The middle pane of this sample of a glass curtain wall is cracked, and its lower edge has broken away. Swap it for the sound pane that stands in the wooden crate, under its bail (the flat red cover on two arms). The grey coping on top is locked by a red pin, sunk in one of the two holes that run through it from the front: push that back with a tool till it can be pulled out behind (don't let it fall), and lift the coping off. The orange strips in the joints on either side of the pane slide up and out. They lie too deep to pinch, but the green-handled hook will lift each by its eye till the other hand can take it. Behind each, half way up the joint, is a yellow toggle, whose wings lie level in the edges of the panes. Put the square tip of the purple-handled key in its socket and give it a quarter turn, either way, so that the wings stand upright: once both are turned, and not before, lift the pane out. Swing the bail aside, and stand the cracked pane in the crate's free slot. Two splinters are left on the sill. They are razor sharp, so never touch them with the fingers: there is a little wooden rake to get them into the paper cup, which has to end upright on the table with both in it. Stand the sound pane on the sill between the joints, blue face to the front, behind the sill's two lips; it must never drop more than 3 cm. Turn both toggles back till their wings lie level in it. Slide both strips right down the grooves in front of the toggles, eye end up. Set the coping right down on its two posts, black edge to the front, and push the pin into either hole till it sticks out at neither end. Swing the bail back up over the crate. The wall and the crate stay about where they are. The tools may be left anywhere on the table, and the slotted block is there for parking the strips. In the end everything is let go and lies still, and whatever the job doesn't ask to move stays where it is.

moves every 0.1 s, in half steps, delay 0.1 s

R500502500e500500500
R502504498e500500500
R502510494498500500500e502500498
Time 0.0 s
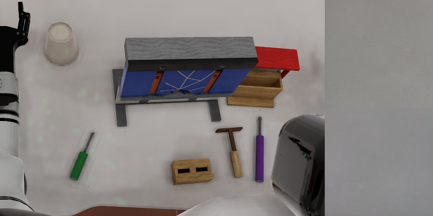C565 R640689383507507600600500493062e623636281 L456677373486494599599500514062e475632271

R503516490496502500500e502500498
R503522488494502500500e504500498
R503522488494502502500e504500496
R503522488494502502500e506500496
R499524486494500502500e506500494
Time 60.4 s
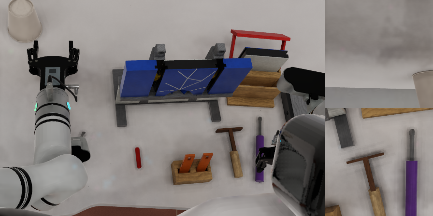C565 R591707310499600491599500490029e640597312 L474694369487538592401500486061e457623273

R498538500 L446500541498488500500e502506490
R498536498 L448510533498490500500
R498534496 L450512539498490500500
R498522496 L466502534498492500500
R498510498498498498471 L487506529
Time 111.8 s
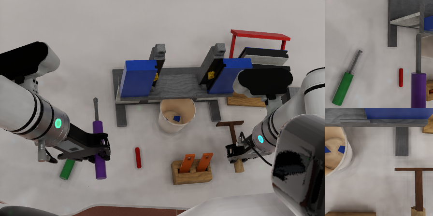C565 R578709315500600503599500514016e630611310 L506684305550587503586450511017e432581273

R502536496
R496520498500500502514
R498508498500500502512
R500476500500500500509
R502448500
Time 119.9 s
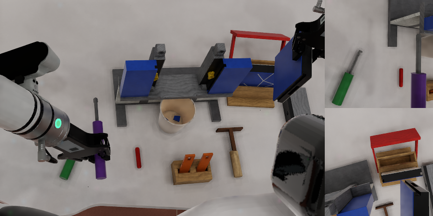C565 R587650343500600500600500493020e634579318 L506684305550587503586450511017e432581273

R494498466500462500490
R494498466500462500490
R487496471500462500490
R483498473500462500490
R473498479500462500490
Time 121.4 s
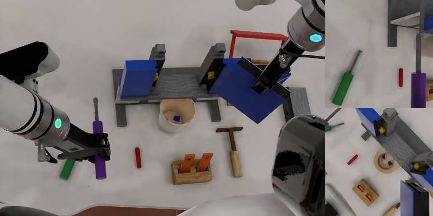C565 R565649329500600499553501585020e617579323 L506684305550587503586450511017e432581273

R456500502502462500490
R454500508502462500490
R453500512500462500490
R451500518500462500490
R453500516500466500490
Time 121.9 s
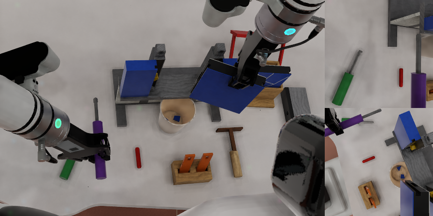C565 R554649331500600499519501598020e606577324 L506684305550587503586450511017e432581273

R468500510502480500490
R476500509502482500490
R479500511500480500490
R477500511500484500490
R480500509502486498490
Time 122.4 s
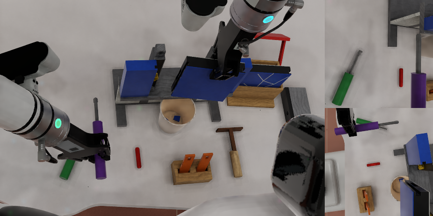C565 R547649334499600499500501600020e598576323 L506684305550587503586450511017e432581273

R486500507502490498490
R488500505500492500490
R488502507500490500490
R486502509502490500490
R486500507502490500490
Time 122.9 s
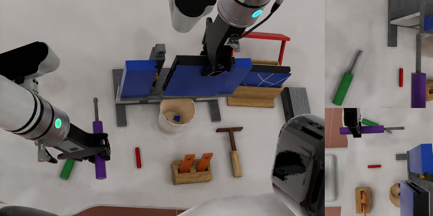C565 R543649335500600500490500599020e594575322 L506684305550587503586450511017e432581273

R492500504500494500490
hold
hold
hold
hold
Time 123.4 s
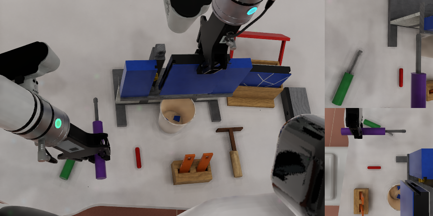C565 R542649335500600499487501599020e592575322 L506684305550587503586450511017e432581273

R503500516
R501500530
R502500538502502498490
R502502540
R501514526
R500524510
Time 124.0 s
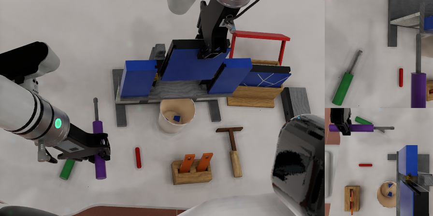C565 R543650344501600500487500599020e589575321 L506684305550587503586450511017e432581273

R500540500
R502550500
R502556500
R500558500
R500548500
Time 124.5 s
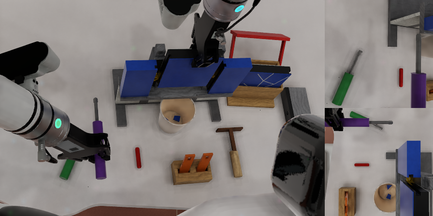C565 R543662344501600500487500599020e589580321 L506684305550587503586450511017e432581273

R500536500
R500526500
R500520500
R500512500500500500515 L508498502498500508490
R500506500500500500515 L516498501499500514490
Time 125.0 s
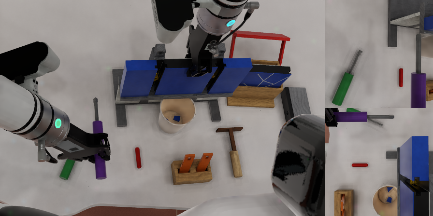C565 R543668344501600500487500599021e589584321 L506684304547588501587453515017e434580277

R500502500500500500513 L531490510503506524490
L537490512500506532490
R502478500 L547488514502512534490
R502454500 L546490508500510534490
R514448491492512502500 L546492504498510534490
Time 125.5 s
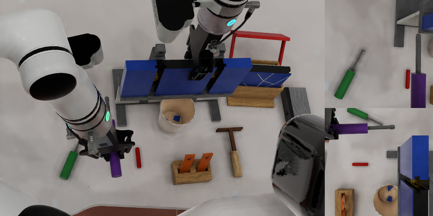C565 R543664344501600500487500599033e591583321 L514683306521598499597479516017e449577296

R527458483484522503500 L546492504498508534490
R541474480480528503500 L546492502498506534490e632512570
R545486478478532505500 L546492500496506534490e639512551
R559496481478532505500 L544494496494504534490
R569498485478530503500 L546494496494504534490
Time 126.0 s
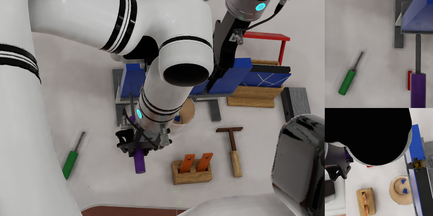C565 R552658338495599484510517598033e599582323 L523681308490599495598511514017e480579312

R576500490480528503500 L540494498495504530490
R574502496482526505500 L534492498495504528490
R566502499484522503500 L524494499497504524490
R564502499486520503500 L518496501499504516490
R558502499486518503500 L510496502499502512490
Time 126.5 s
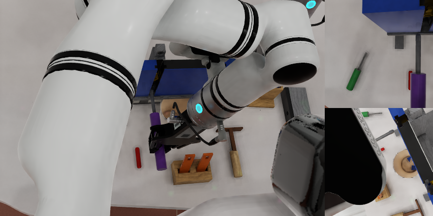C565 R569658337488595471529532590033e614585323 L531680309468595493594533512017e506580312

R556504501488516503500 L506494506498500510490
R542502500492514502500 L506496504498500506490
R532500498494510500500 L502498502498500504490
R524500499494508500500
R520500499494506502500
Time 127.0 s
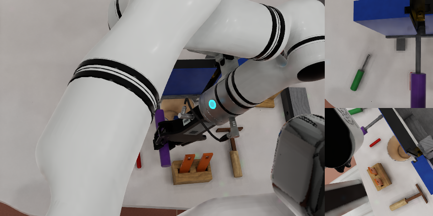C565 R579659337484592465538538584033e621586322 L531679310463593492592537512017e513581311

R518500499496506502500
R516498499496506500500
R516498499496506500500
R514498501
R514500499496504502500
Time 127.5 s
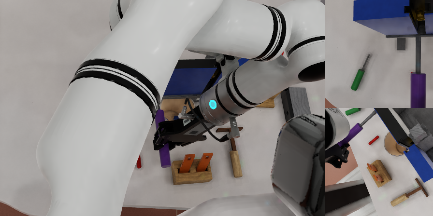C565 R584659337482591463541541581033e623586322 L531679310463593492592538512017e513581310

R510500500
R506500500
R500498500
hold
hold
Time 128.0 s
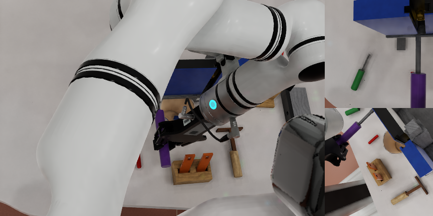C565 R585660337481591462542543580033e623586322 L531679310463593492592538512017e513581310

L500500510
L501500516
L501500516
L499500514
L499500514
L499500512
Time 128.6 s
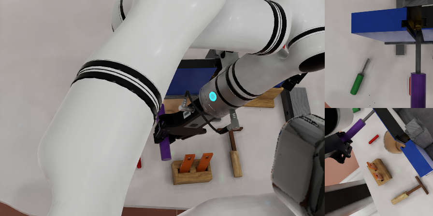C565 R585659337481590462542543580033e623586322 L531679313463593492592538512017e514581310

L498500510
L499500512
L498500508
hold
hold
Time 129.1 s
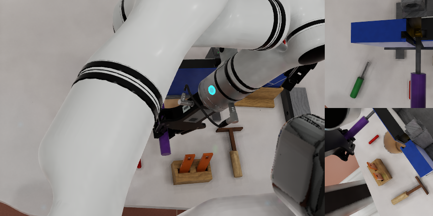C565 R585659337481590462542543580033e623586322 L531679315463593491592538512017e514581310

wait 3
L498500504
L498500506
L498500506502502502490
L498502506
L500500506502500496490
L500500504502500490490
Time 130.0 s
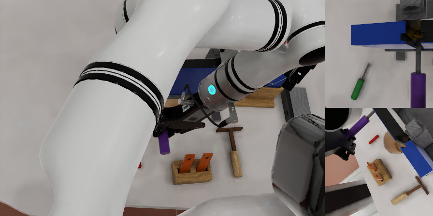C565 R585659337481590462542543580033e623586322 L531679316463593493592538511017e512581311

L500500504503498486490
L502500506503498484490
L500500506501500482490
L500500504503498482490
L502502504503498482490
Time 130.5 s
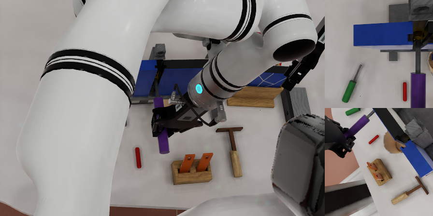C565 R585659337481590462542543580033e623586322 L531679316476597495596524512017e501579313

L502500504501500482490
L502500504503498480490
Re506490500 L504502504503498478490
Re506490500 L502500504503498476490
L502500504503498476490
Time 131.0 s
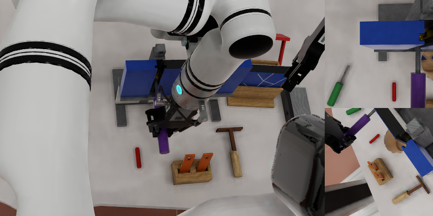C565 R585659337480590462542543580033e623585322 L531679316493600497599507511017e487578314

L504500504503498474490
L504500504503498474490
L504500504503498474490
L504500504503498474490
L504500504505498472490
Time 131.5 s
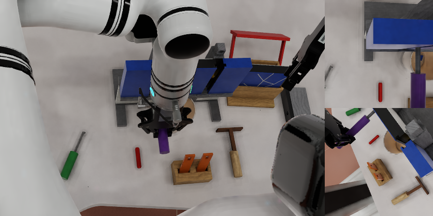C565 R585659337480590462542543580033e623585322 L532679316514599499598486512017e469580310

L504500504505498472490
L504500504503498474490e436506465
L504498504503498474490e442506463
L504496504503498472490
L504496504503496472490
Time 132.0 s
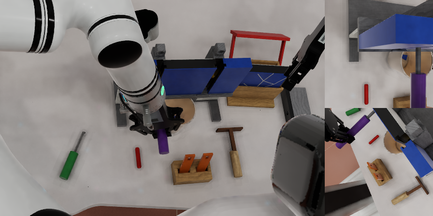C565 R585659337480590462542543580033e623585322 L532679316536593501593464510017e453583300

L506498504503496472490
L504498502503496472490
L506496502503496472490
L506496504503496474490
L506496504501494472490
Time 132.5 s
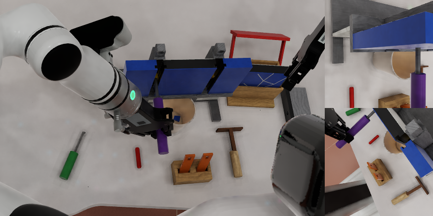C565 R585659337480590462542543580033e623585322 L533679316556583504582444508017e443590288

L506496502501494472490
L506496502501494472490
L506496502501496472490
L508496502499494472490
L508496502499494472490
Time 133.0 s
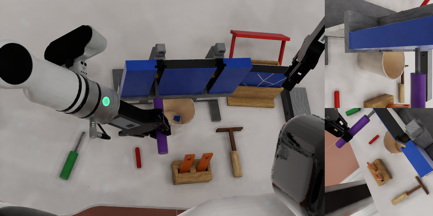C565 R585659337480590462542543580033e624585322 L533678316574567506567426506017e440602275

Re506490500 L508496502501496472490
Re506490500 L508496502501496472490
R490500495498508504500 L508496502501496472490
R483506485494512508500 L508494502501496472490
R477512471489520515500 L508494502501496472490
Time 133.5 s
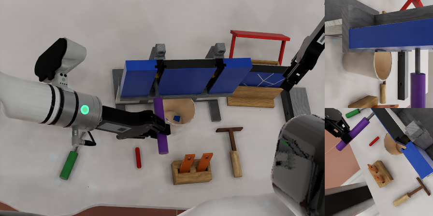C565 R583660336477589461544545578033e626586320 L533678316587549507549413504017e444614267

R470514465485526519500 L508494502501496472490
R468518462483528519500 L506494504499498474490
R466518462483528519500 L506494504499498476490
R466516462483526521500 L506494502501498480490
R466516462483526521500 L506496504501498482490
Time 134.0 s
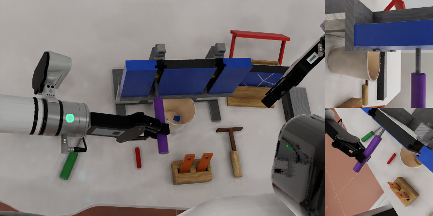C565 R574663327453578458551563559033e637595314 L533677316595530509530405503017e451621267

R466518460483528519500 L506496504500500490490
R464518460483528519500 L506496504
R466516460483528521500 L504498500500498504490
R464514460483528521500 L504498496500498510490
R466516460481528519500 L501498478500498508490
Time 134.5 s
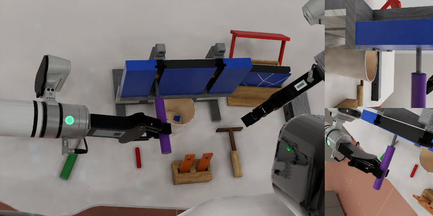C565 R566668318431562463551578536033e646607301 L534677316595530509530405504017e453622266

R464516462481528521500 L502498462
R464514464483528521500 L530498468498500504490
R464512464483528519500 L555498483497498510490
R477506477489518513500 L542492496
R475508477489516513500 L534498502502498506490
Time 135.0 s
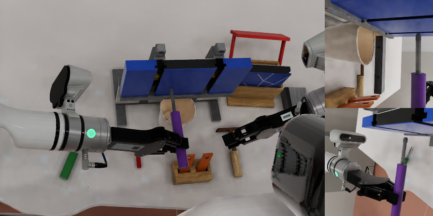C565 R558671310416546473544589514033e650618286 L543676309594534508534406504017e449621260

R467510474489520515500 L540502506498498508490
R477508475491514510500 L536494504
R477508485496506506500 L512496507
R472510493
R469510490498502502500
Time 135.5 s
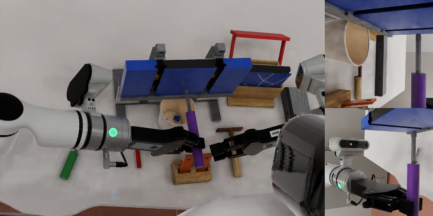C565 R552674306410539479538592506033e649624278 L548676310592538508538408505017e450621261

R478506493
R484506495
R484506497
R484504495
R484504495
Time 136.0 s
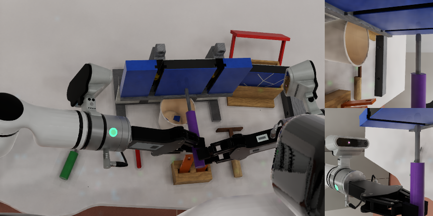C565 R547675305410538479538592505033e646626277 L548676310592538508538407505017e450621261

R484504495
R488504497
R494500498500500500467
R498500500500500500467
R498500498500500500480
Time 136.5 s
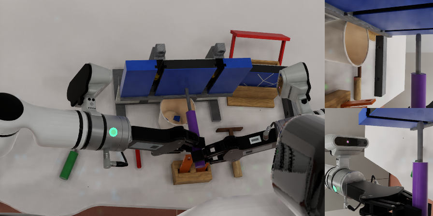C565 R545676304410538479538592505016e645627277 L548676310592538509538407505017e450621261

R498500498498500500485
R498500498498500500485
R498500498498500500485
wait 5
R518502503 L500500500502500500516
R534502506 L500500500502500500516
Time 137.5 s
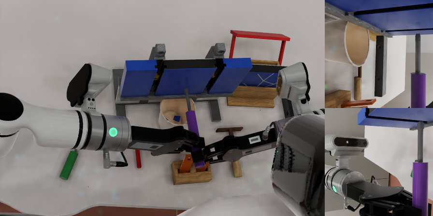C565 R545676304410537479537593504016e646626278 L549676310592538509538407504018e449621261

R544506508 L480492499500500500512
R543504510 L460484496
R535502510 L438484495498498504500
R527500511 L428486496498498508500
R520500509 L428488498498500510500
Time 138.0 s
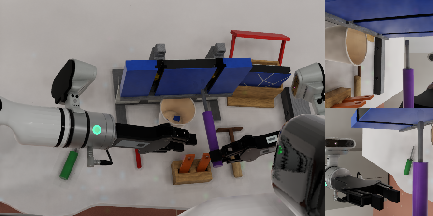C565 R554677305410538479538592504016e647625278 L539672310592539509539408504030e444616258

R517500511 L428492498499500514500
R513498511 L424496502499498520500
R512498509 L422500504497498522500
R510498507 L424502506499498522500
R508498508 L434500503499500518500
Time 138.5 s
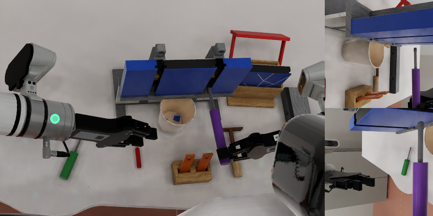C565 R557678307410538479538592503016e648624279 L521670310585552510552415506030e437606257

R506498508 L446498501499500514500
R504498508 L456500502499500512500
R504496506 L466500502500500510500
R502496506 L472500501500500510500
R502498504 L476500501498498508500e490476502
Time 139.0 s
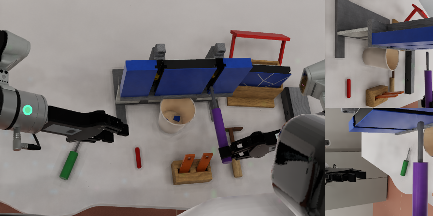C565 R558678307410538479538592504016e648624279 L511669311579560509560420507030e433599256

R502498504 L476500503500498506500
R502498504 L480500505500500506500
R502498504 L482500503
R502498504 L482500501500500504500
R502496504 L482500503500500506500
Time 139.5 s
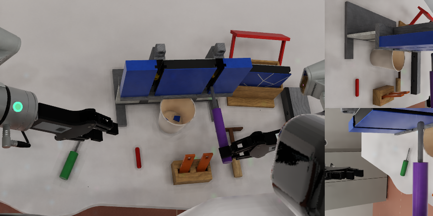C565 R558678308410538479538592504016e648624279 L507669311577563510563422507030e432595256

L488500501
L494502500
hold
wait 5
R498502508500502502490
R497502516
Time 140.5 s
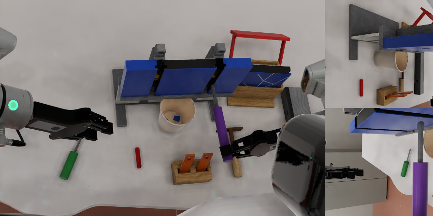C565 R558677308410538480538593504017e648624279 L506669311576565509564424507030e431594256

R495502516500504502490
R493498514
R495500514
R497500514
R497500512
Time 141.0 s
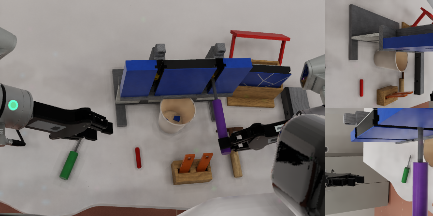C565 R558678312409537481537593504017e646624281 L506669311576565509564424507030e431594256

R497500510
R496500508
R498500506
hold
hold
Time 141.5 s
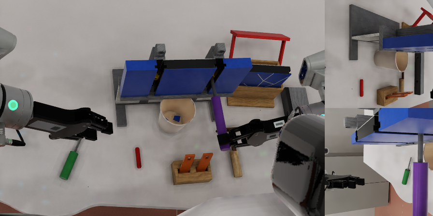C565 R557677313409537481537593504017e645624283 L506669311576565509564424507030e431594257

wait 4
L502506498498500506500
R498502502 L504512498497500512500
L508518496499500522500
R498500502 L508526496499500530500
R500502502502500494490 L508526496500504534500
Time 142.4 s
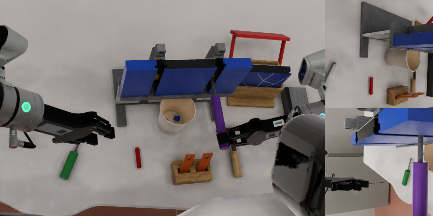C565 R557678314409537481537593504017e646624283 L507674309565576508575434512030e431589261

R500502502501500488490 L506524502500504534500
R502502504503500486490 L508522504502506534500
R502502504503500484490 L508524504502506534500
R502502504503502484490 L512522505502506532500
R504504504505502484490 L516524501502508532500
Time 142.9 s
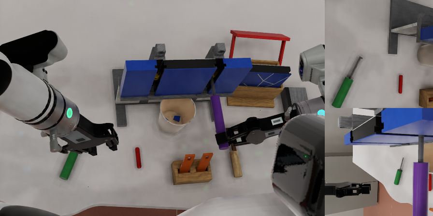C565 R557678314414548481548588504017e649621283 L507682308538592505591461516030e434582277

R504502504505500482490 L516518497501508526500
R504502504505500480490 L514512497501508518500
R504504504505500480490 L508508496498504508500
R504502504505500480490 L506502496
R506502504505498478490
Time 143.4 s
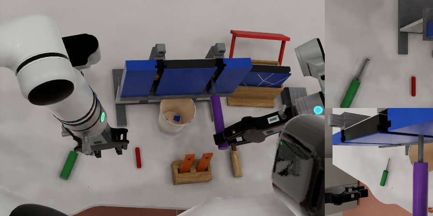C565 R557678314423561483562579505017e653615286 L509685308526597504596474513030e441584288

R506504504507498478490
R506504504507498476490
R506502504507498474490
R506502504507498474490
R506502504507498474490
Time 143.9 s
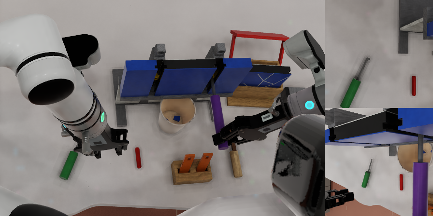C565 R557679314438577485577564507017e652607295 L509685308525597503596474513031e441584288

R506502504507496474490
R506502504507496474490
R506502504507496474490
R506502504507496474490
R506502504507498474490
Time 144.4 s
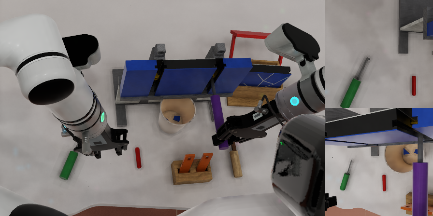C565 R558679314457589487589544509016e645600306 L509685308525597503596474513031e441584288

R504502504507498476490
R504502502505496474490
R504502502505496474490
R504500502505498474490
R504500502505498474490
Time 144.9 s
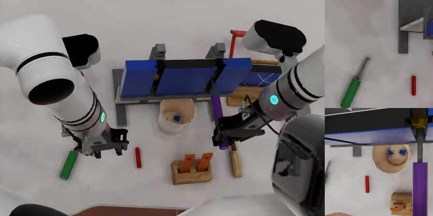C565 R559679314478597490597523510016e631595316 L509685308525597503596474513031e441584288

R504502502505498474490
R504502502505498474490
R504500502505498474490
R504500502505498474490
R504500502505498474490
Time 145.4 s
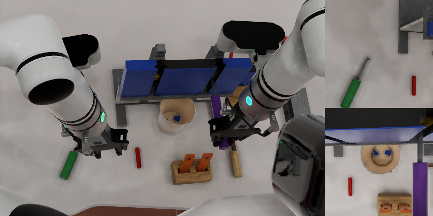C565 R559679314500600493599501511016e613591322 L509685308525597503596474513031e441584288

R504500502505498474490
R504500502505500474490
R504500502505500474490
R504500502505498474490
R504500502505498474490
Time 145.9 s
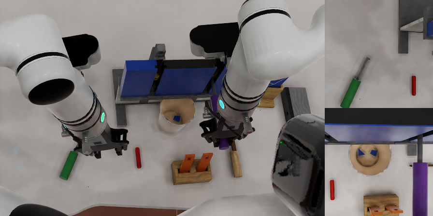C565 R560679314522597495597478511016e595589321 L509685308525597503596474513031e441584288

R504498502505500474490
R504498502505500474490
R504498502505498474490
R506498502505498476490
R504500502503498480490
